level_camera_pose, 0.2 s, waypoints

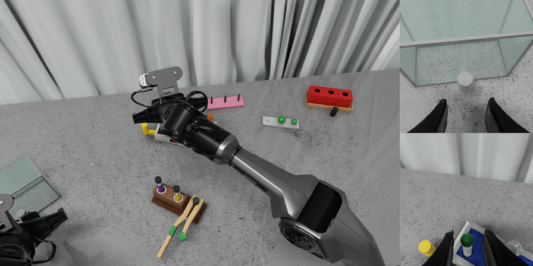R -85 525 489, -26 58 77, 95 -1 33, 23. L -353 562 200, -45 65 61, 80 0 59, 33. Camera 657, 0 80 60, 100 0 0
R479631372474558577595499533023 L412641300455565561580500559033

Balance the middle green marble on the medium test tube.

R481623368473557577594499533023 L412640300454565561580500559034
